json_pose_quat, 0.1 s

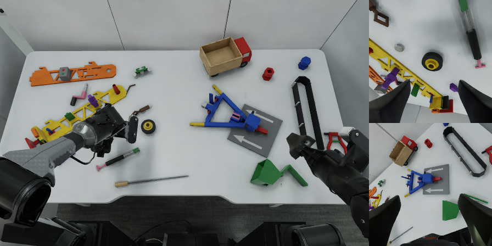R 195 -276 255, 69 12 -71, -36 -80 -48, 90. L 295 268 92, 21 38 -90, -98 8 -19, 75. Camera 2 -3 847, 40 2 -92, 1 -100 -2
{"right": {"position": [0.195, -0.276, 0.255], "rotation": [0.168, -0.886, 0.267, -0.340], "gripper": 0.090}, "left": {"position": [0.295, 0.268, 0.092], "rotation": [0.213, -0.675, 0.703, 0.068], "gripper": 0.075}}

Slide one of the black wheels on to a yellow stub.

{"right": {"position": [0.195, -0.275, 0.258], "rotation": [0.171, -0.884, 0.268, -0.344]}, "left": {"position": [0.302, 0.265, 0.079], "rotation": [0.219, -0.608, 0.755, 0.109], "gripper": 0.074}}
